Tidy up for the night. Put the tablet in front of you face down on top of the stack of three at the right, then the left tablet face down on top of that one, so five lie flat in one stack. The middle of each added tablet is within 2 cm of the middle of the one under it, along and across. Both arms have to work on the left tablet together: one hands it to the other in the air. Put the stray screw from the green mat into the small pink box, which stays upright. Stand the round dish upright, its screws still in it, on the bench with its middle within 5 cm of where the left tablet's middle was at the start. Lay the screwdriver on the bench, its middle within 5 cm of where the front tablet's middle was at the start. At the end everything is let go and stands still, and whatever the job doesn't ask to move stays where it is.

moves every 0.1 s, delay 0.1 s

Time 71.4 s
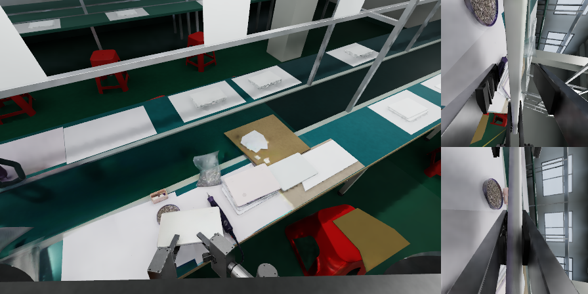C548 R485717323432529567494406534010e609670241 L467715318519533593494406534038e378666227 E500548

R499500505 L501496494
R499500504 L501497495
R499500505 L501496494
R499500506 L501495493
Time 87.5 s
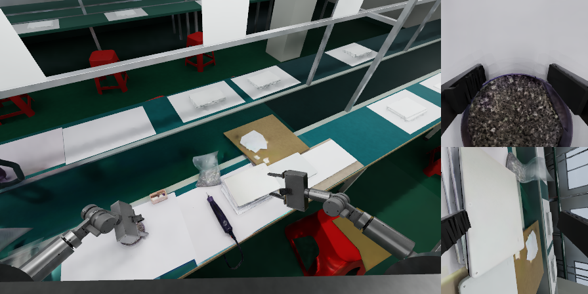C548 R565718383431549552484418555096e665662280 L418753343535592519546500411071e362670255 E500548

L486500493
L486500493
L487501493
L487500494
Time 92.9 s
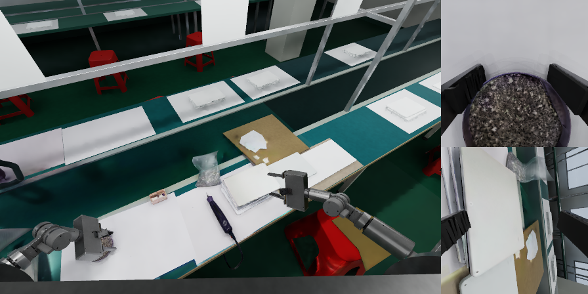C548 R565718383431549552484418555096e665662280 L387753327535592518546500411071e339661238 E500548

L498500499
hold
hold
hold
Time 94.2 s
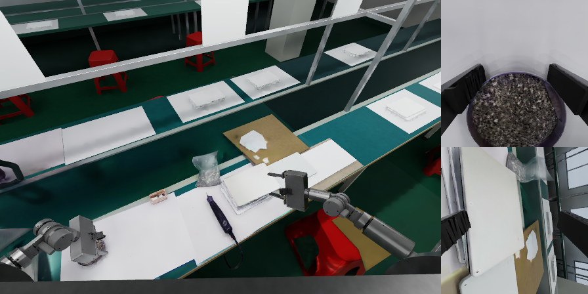C548 R566718383431549552484418555096e665662280 L379753322521597512546500411071e338661239 E500548

L488500494
L488500494
L489499494
L489499494
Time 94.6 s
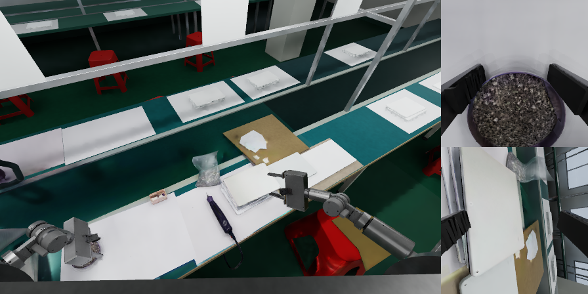C548 R565718383431549552484418555096e665662280 L374753320521597511546500411071e335659237 E500548

L488500494
L488500494
L496496498
L505493502
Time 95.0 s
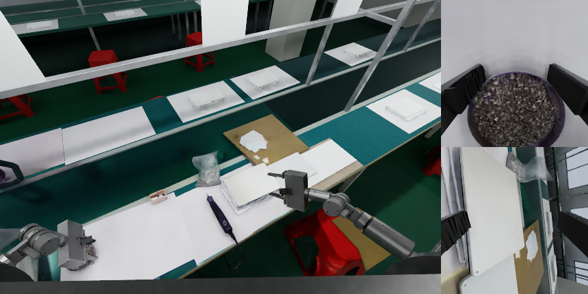C548 R565718383431549552484418555096e665662280 L370752318521597510546500411071e333658235 E500548

L507490504
L505488503
L503486502501500500525
L502486501501500500525
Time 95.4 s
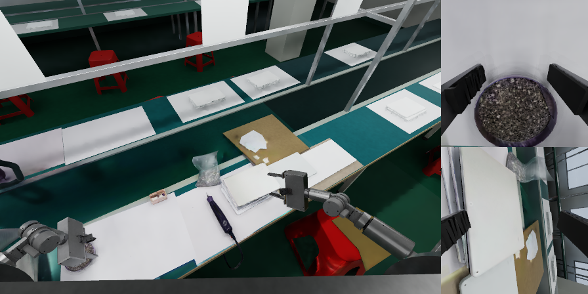C548 R565718383431549552484418555096e665662280 L372747319521597511546500411089e333658235 E500548

L501486500500500500507
L500486500
L500486500
L500486500
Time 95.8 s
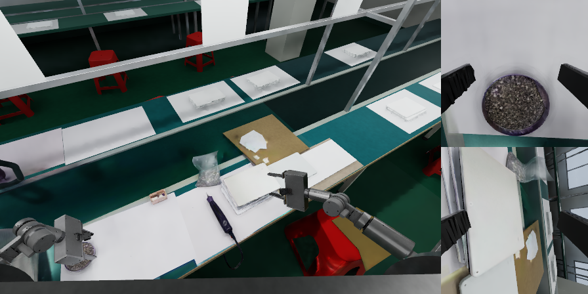C548 R565718383431549552484418555096e665662280 L372741319521597511546500411096e331657235 E500548

L500492501
L500498501
hold
hold
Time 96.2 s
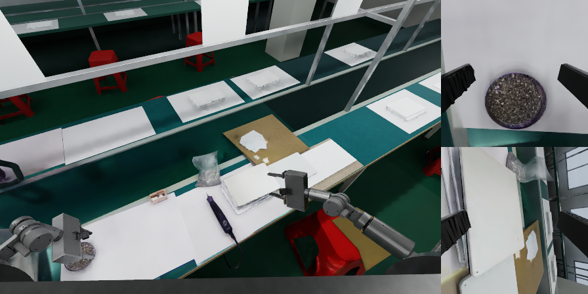C548 R565718383431549552484418555096e664663280 L372740319521597511546500411096e331656235 E500548

R497497501500501501500e497501499
R490492503501501504500e492503499
R480485506502502508500e487505498
R473477509503504512500e481508498
R468471512504505516500e475509496
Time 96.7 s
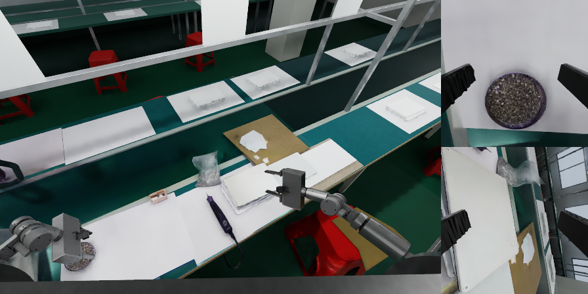C548 R558712386427539556496416553096e659665279 L372740319521597511546500411096e331656235 E500548

R468466515505508518500e470510495
R471463519504512519500e465511493
R475465521503514520500e461510492
R482468522501517520500e457509491
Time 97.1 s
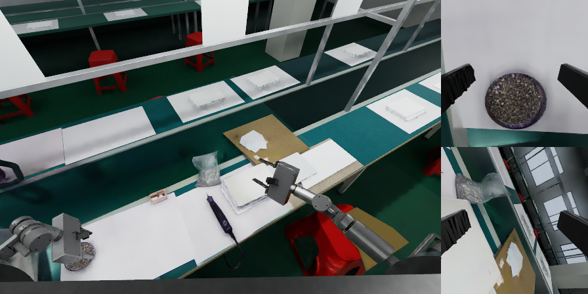C548 R545696394430514570529416546096e645669276 L372740319521597511546500411096e331656235 E500548

R490476523498520519500e454508489
R495487520495522518500e452505488
R499501515491523516500e451503486
R501516508485523515500e450500485
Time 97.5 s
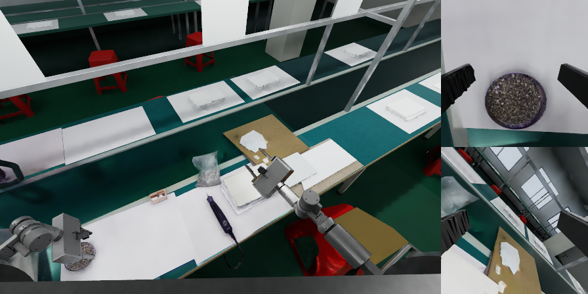C548 R544690404455505589563431536096e625671270 L372740319521597511546500411096e331656235 E500548

R497529498481522513500e450498484
R491541487477519511500e452495484
R482548475475515509500e454492483
R474550464473511509500e456490483
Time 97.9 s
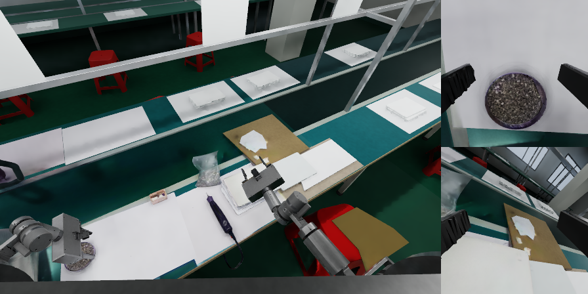C548 R541707399480532593583454533096e605670263 L372740319521597511546500411096e331656235 E500548

R465549455472507508500e459488483
R458544449472503508500e462487485
R453536446474500509500e466487486
R453527447477499508500e471487487
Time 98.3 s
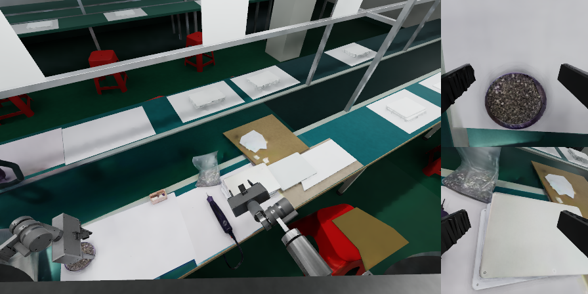C548 R525727378480565573588480542096e590665257 L372740319521597511546500411096e331656235 E500548

R455518451481497507500e475488489
R461511459485496507500e481490491
R472506469489497505500e487492494
R484502483494498503500e492495497
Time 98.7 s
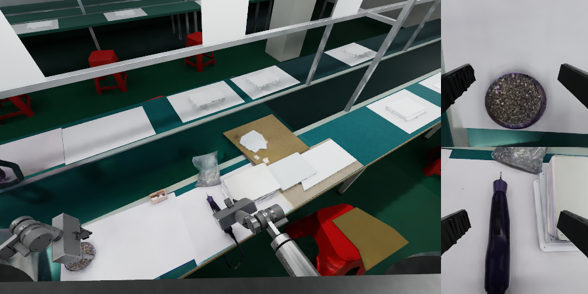C548 R509733359471578555587499549096e581661253 L372740319521597511546500411096e331656235 E500548

R494500494e497498499
hold
hold
hold
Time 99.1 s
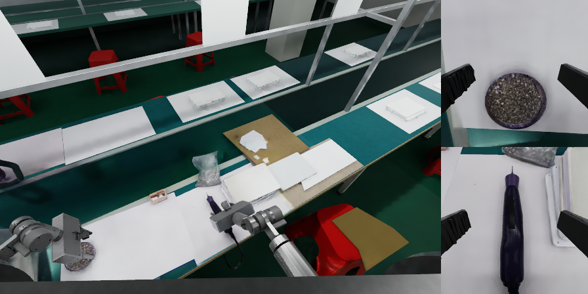C548 R508733358469579553587501550096e580661252 L372740319521597511546500411096e331656235 E500548

hold
R499505501500500500474
R497510502500500500474
R497512502500500500491
R498511503e509505513
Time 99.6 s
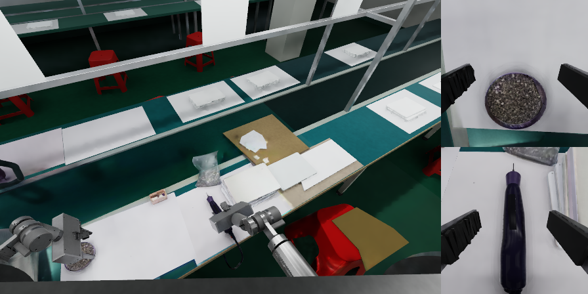C548 R507737358469579553587501550071e581661254 L372740319521597511546500411096e331656235 E500548

R498511503e510506515
R499511504
R499511502500499499500
R499512502
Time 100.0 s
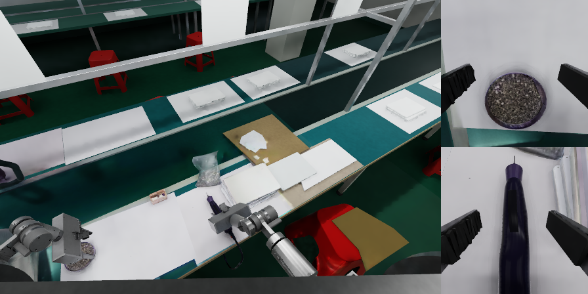C548 R506742359469579553586500550071e583662259 L372740319521597511546500411096e331656235 E500548

R499512502
R500511501e507503510
R500511500e508503510
R501512501
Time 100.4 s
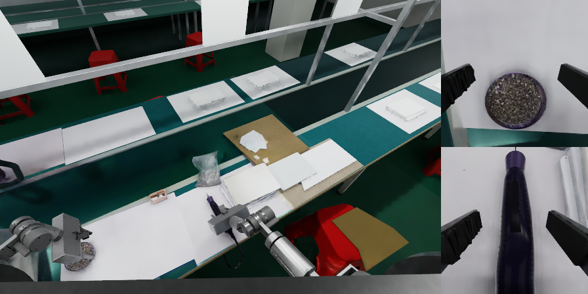C548 R505747359469579553586500550071e584663262 L372740319521597511546500411096e331656235 E500548

R500512501
R500512501
R501509500500500500484
R501506500500500500484
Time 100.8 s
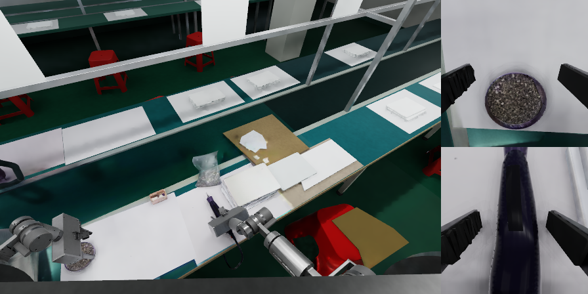C548 R505752360469579553586500551061e584663265 L372740319521597511546500411096e331656235 E500548

R500501500500500500487
R500497500500500500491
R500497500500500500492e505502503
R500497500500500500494e506502503
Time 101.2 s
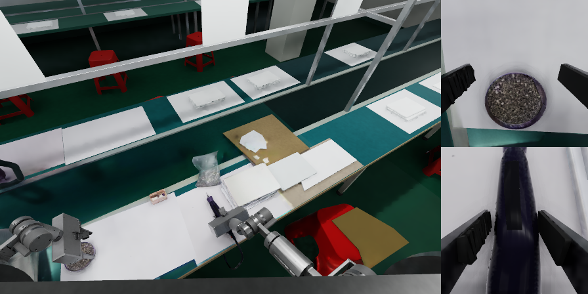C548 R505752359469579552586500550046e585663265 L372740319521597511546500411096e331656235 E500548

R501496501500500500491
R500497501500500500492
R500497500500500500460
R500497500500500500460
